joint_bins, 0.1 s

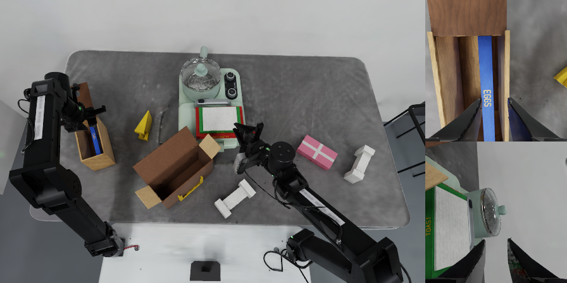R joints 28 69 36 24 -12 -77, 347 -86 239, 77 60 -22, 33 -7 94, 19. L joints 16 109 102 -76 4 -6, 375 406 154, 11 -2 -99, 37 -93 6, 22. Camera 4 11 941, 39 -3 -92, 2 -100 4

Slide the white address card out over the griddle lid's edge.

108 154 121 169 102 122 53 113 135 138 124 124 119 61
